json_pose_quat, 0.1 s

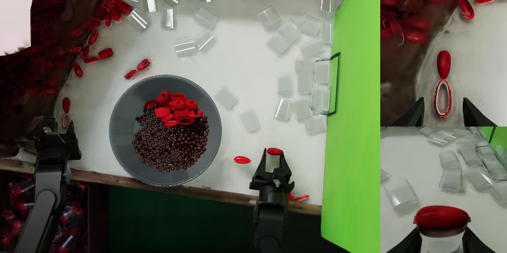R 561 -232 39, 92 -14 -36, -14 -99 1, 38. L 642 301 31, 74 1 -67, 2 -100 0, 37. Camera 563 -22 1298, 6 0 -100, -2 -100 0
{"right": {"position": [0.561, -0.232, 0.039], "rotation": [0.043, 0.822, -0.058, 0.566], "gripper": 0.038}, "left": {"position": [0.642, 0.301, 0.031], "rotation": [0.002, -0.914, -0.008, -0.405], "gripper": 0.037}}

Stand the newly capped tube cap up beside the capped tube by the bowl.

{"right": {"position": [0.560, -0.232, 0.039], "rotation": [0.043, 0.823, -0.058, 0.564], "gripper": 0.033}, "left": {"position": [0.647, 0.300, 0.030], "gripper": 0.038}}
